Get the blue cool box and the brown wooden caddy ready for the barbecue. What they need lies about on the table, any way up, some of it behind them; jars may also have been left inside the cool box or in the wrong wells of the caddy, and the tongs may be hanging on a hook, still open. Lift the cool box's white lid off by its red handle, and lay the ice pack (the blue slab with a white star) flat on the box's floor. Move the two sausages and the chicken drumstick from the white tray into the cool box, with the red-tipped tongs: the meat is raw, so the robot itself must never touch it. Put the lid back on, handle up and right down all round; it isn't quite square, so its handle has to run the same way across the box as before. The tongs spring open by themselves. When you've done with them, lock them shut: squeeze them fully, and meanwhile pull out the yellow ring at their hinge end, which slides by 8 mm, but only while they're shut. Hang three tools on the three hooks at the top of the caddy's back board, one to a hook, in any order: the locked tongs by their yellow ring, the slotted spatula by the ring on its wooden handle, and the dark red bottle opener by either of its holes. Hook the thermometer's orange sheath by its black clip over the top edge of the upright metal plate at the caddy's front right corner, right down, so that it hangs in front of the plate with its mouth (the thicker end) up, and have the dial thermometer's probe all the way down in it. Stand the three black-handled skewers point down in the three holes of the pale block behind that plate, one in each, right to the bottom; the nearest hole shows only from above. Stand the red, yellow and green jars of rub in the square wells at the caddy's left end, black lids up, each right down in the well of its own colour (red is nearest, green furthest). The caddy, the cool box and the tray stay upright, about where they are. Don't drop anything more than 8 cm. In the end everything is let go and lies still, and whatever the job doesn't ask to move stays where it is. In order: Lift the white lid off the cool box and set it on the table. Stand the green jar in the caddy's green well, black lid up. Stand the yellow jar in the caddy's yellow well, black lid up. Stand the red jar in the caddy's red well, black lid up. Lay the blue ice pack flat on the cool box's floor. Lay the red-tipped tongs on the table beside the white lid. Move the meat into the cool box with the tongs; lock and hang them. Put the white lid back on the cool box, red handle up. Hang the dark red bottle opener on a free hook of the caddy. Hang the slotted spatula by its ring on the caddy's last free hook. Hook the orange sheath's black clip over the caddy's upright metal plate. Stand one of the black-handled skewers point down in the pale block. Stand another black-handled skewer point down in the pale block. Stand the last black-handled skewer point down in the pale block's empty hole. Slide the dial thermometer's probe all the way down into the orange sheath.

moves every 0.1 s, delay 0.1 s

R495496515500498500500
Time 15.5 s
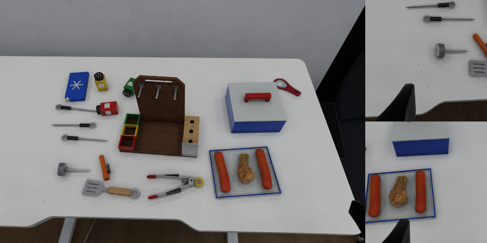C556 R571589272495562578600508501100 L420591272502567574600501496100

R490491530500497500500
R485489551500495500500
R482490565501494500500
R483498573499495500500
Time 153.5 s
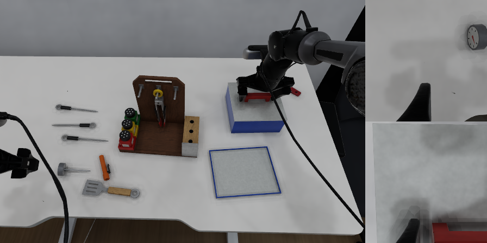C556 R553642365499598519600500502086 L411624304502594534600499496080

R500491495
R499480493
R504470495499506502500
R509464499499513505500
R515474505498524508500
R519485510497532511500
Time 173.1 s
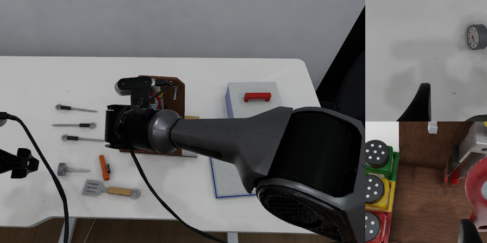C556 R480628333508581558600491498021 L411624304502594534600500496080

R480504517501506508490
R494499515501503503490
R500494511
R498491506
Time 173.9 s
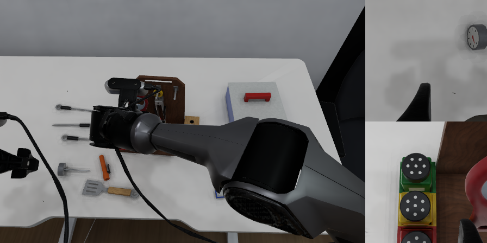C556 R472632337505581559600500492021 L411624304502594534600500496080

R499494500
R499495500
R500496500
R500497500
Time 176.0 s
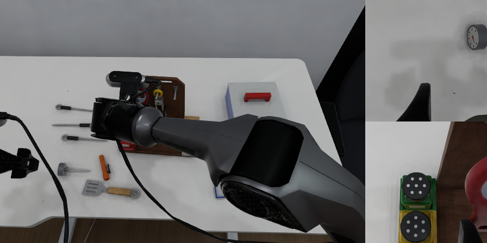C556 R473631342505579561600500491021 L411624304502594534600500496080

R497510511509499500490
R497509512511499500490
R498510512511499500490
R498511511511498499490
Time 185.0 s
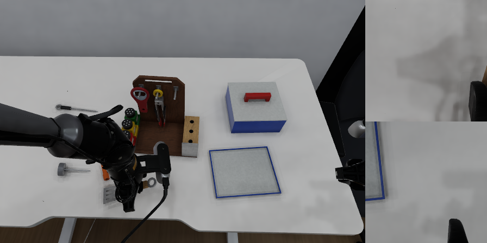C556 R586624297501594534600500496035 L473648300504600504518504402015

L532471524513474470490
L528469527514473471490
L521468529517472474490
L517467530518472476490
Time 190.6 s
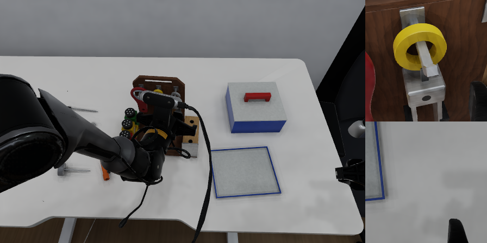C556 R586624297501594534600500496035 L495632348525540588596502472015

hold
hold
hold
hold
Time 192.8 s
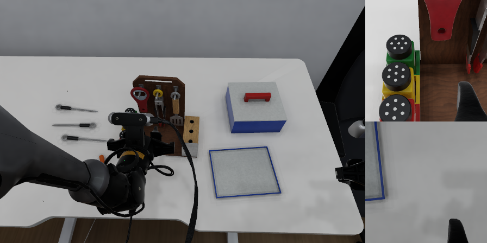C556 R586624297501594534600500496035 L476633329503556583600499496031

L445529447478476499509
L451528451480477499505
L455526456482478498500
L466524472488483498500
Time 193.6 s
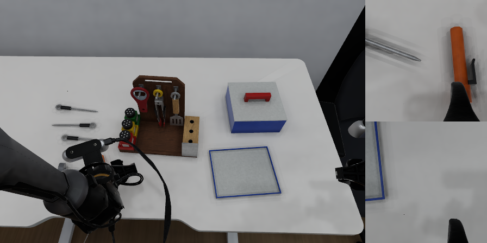C556 R586624297501594534600500496035 L452647311476578558593501537040

L495505496
L495504495
L495504495
L496503496
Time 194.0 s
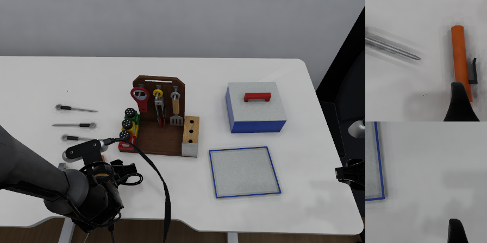C556 R586624297501594534600500496035 L451648311476578558593501537040

L497502497
L498501499
hold
hold
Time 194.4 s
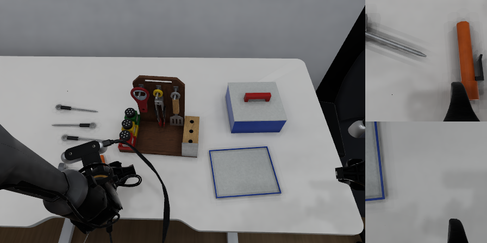C556 R586624297501594534600500496035 L451648310475579557593502537040

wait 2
L496510507501501499500
L492520514502501497500
L492524518502501497500
L494524518501501497500
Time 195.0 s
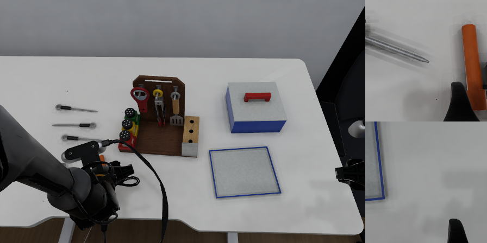C556 R586624297501594534600500496035 L449652312476578557593501537040

L497518515
L498513514
L502505512503500499500
L504500510503500499500
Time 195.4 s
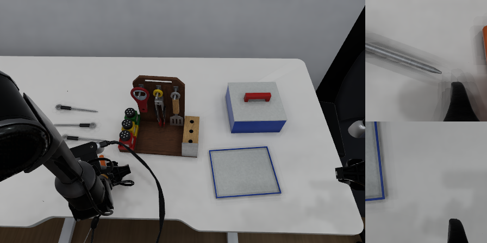C556 R586624297501594534600500496035 L446660315477580555593501537040

L504497508503500499500
L503497507503500499500
L503497507503500499500
L503497506
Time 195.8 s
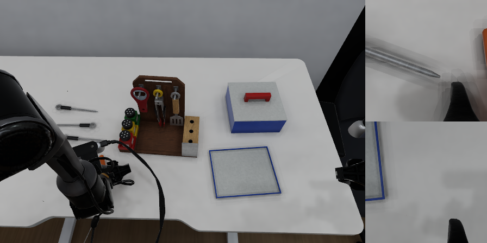C556 R586624297501594534600500496035 L446660316477580556593501537040

L503497505502500500460
L502498504502500500460
L501499502501500500475
L500499501500500500482
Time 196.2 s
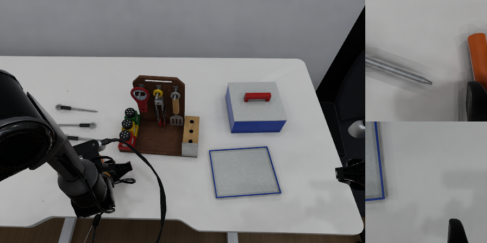C556 R586624297501594534600500496035 L447659317478579557593499537019

L500500500500500500482
L500500500500500500482
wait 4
L501489500
L502478500
L507469499499498493490
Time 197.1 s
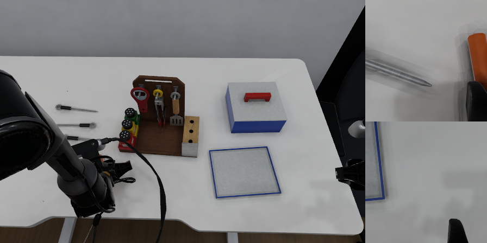C556 R586624297501594534600500496035 L447658318478578558593499537019

L513467497497496486490
L522478493494492476490
L528489491492490470490
L532496487488487466490
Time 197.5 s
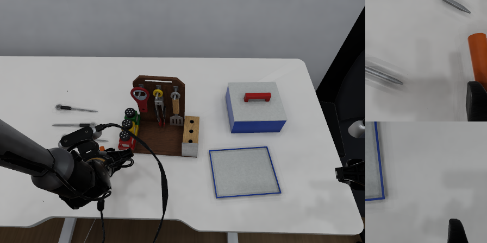C556 R586624297501594534600500496035 L452648318488582556589484542019

L534496486487486465490
L535494484484486466490
L535492484482485468490
L535491485479484470490
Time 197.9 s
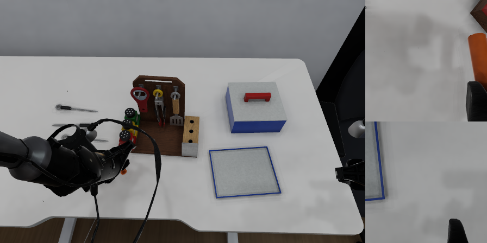C556 R586624297501594534600500496035 L462647314511590542570463561019

L535490487477484472490
L537489491475484473490
L539488495473483474490
L541487502472485475490
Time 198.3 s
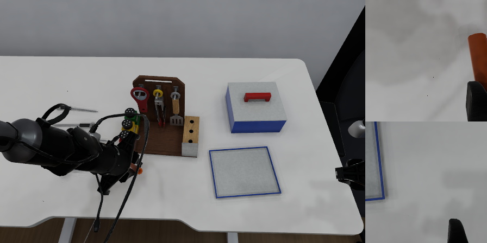C556 R586624297501594534600500496035 L473644312533591525543463582019

L543488506471487475490
L546485514472489473490
L548481521473489471490
L549478525476491470490
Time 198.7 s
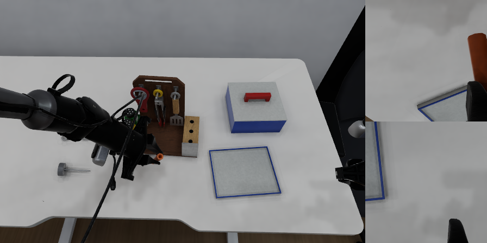C556 R586624297501594534600500496035 L486641317554584505521480596019

L548477527478492470490
L541489515485495479490
L534500503491498488490
L522503495495500494490
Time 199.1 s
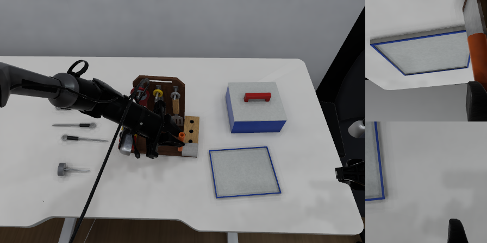C556 R586624297501594534600500496035 L500637325574567496508497600019

L514500495498501496490
L508496496499502497490
L506496496499502497490
L505496496499502498490
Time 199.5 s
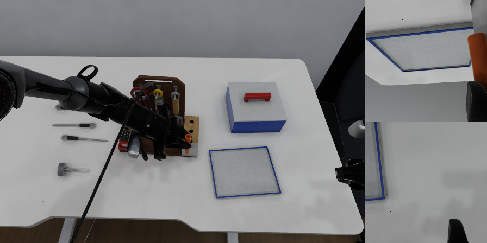C556 R586624297501594534600500496035 L504639325575566495507499600019

L505496495499502498490
L505496496
L503497496
L502498498
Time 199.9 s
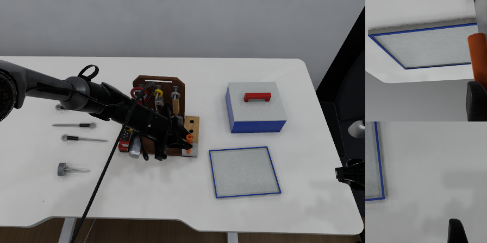C556 R586624297501594534600500496035 L504638324576565494508499600019

hold
hold
hold
L501500501503500499490
L501501502505500499490
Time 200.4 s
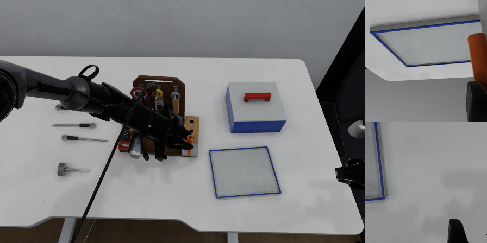C556 R586624297501594534600500496035 L505638324576564494509499600019

L500506504505499499490
L497512504
L496517503
L495519502
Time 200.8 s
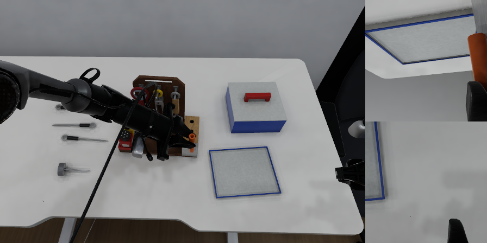C556 R586624297501594534600500496035 L506638325578562496509495599019

L495519502
L495519502
L494514502
L494509502
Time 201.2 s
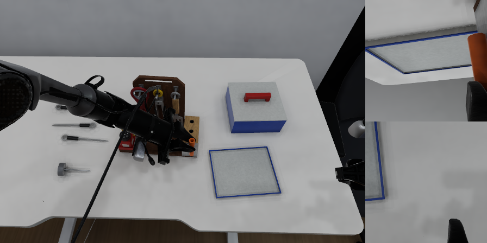C556 R586624297501594534600500496035 L506643325578562496509495599019

L494506502
L494505502
L494505502
L495505501
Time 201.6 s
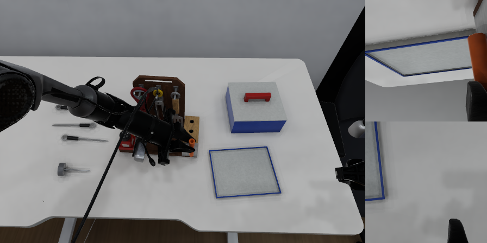C556 R586624297501594534600500496035 L506644325578562496509495599019

L496504501
L497503501
hold
hold
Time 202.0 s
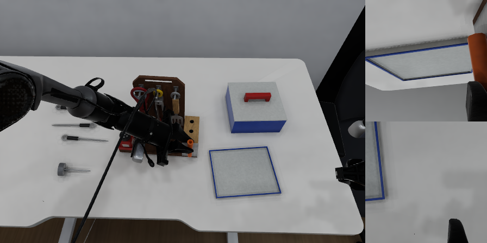C556 R586624297501594534600500496035 L505645325577563497509495600019

hold
hold
L500500500500500500514
L500500500500500500506
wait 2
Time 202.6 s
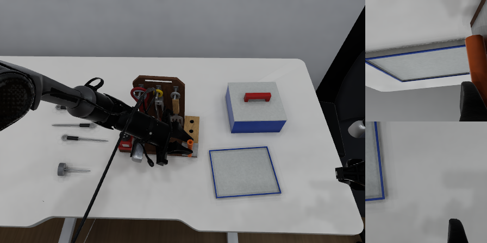C556 R586624297501594534600500496035 L505645325577564497508495600026

L502499498
L502499498
L501499498
L493492499
L484486499
L474474494502500502500
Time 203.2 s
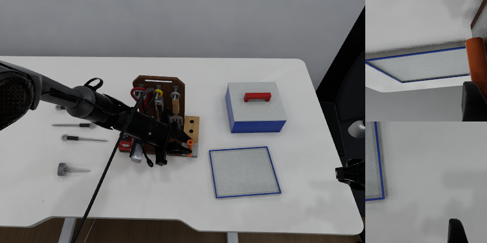C556 R586624297501594534600500496035 L504645325577564497508495600025

L468465489504500503500
L453477482506501505500
L440493479508502507500
L431501496505506504500
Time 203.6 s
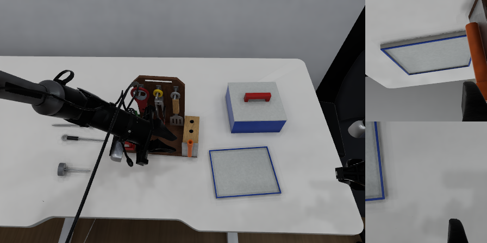C556 R586624297501594534600500496035 L492637321575567500507492599025

L428499516503509501500
L429497527500509499500
L430499529498507500500
L430503526496504502508
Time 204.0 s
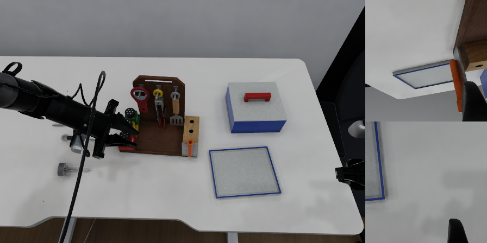C556 R586624297501594534600500496035 L467637328573568498513488598025

L429505523496502504508
L427507519496500506500
L426507517496498507500
L425509512496497508500
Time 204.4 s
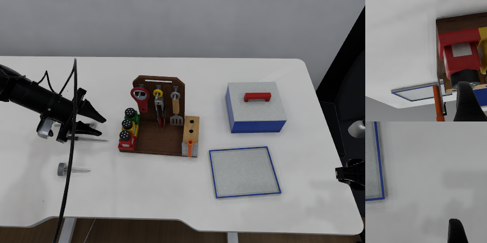C556 R586624297501594534600500496035 L444640337570571496514491599032

L424509509496496509500
L429511503495496508500
L434512499495496508500
L461516497496498506500
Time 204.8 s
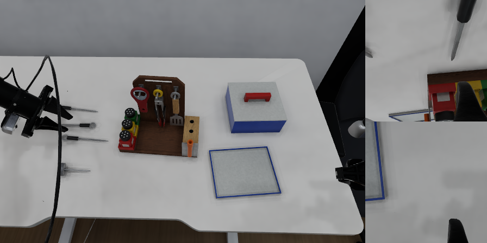C556 R586624297501594534600500496035 L420643342564577498509495600032

L486518496497500504500
L499513498498501502500
L501507500
L500503500
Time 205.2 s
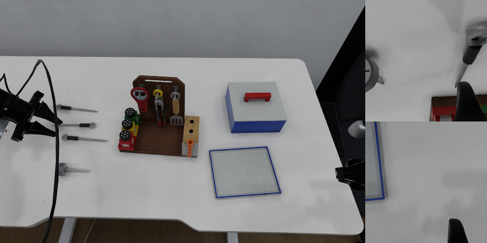C556 R586624297501594534600500496035 L413648341562579496507499600032

hold
hold
L507512500
L515522500
L520526499
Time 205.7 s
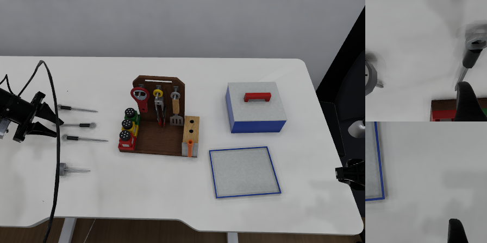C556 R586624297501594534600500496035 L414650341561579496508499600032

L521525499
L516519501
L512515501
L507509501
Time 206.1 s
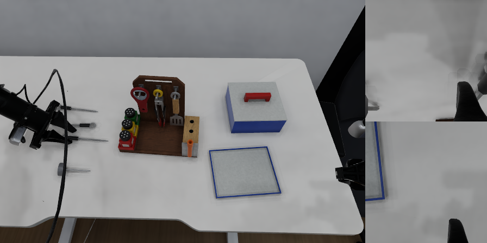C556 R586624297501594534600500496035 L420658340560580495508500600032

L504504501
L502501500
L502501500
L502501500
hold
L502501500500500500468
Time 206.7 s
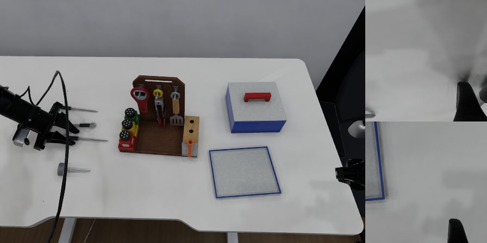C556 R586624297501594534600500496035 L421659340560580496508499600032

L501501500500500500468
L500501500500500500482
L500501500500500500491
L500500500500500500491
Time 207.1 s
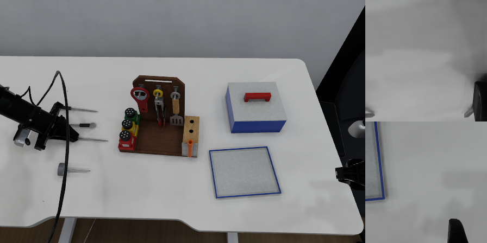C556 R586624297501594534600500496035 L422659340560580496508499600010

L500500500500500500491
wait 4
L500489500
L500478499
L506457500500504503491
L512438501500509506491
L524428499500517513491
L531425498501522520491
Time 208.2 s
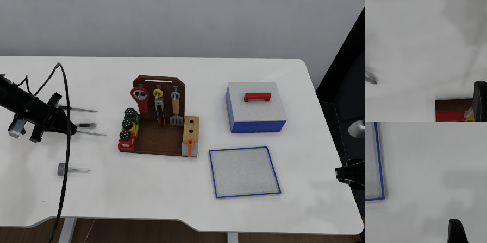C556 R586624297501594534600500496035 L424648341556582493514499599010

L537435497503525525491
L539446496504526528491
L540460497507526528491
L541467499509526528491
